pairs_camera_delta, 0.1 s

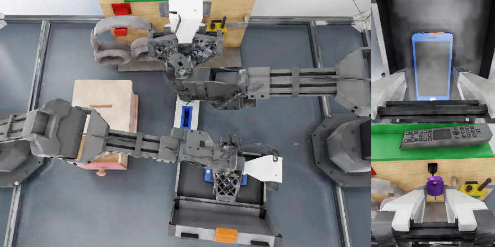R -1 -225 640, -1 -74 68, 100 -2 -1, 21. L 107 131 761, 13 31 94, -11 95 -29, 62. Camera 792, 1 -30 -96

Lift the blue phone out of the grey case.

R: position x=-3 y=-3 z=-10 rotation rx=+0.4 ry=-0.9 rz=+0.1 grip=-15 | L: position x=+1 y=+2 z=+4 rotation rx=+0.0 ry=-0.1 rz=+0.1 grip=+1
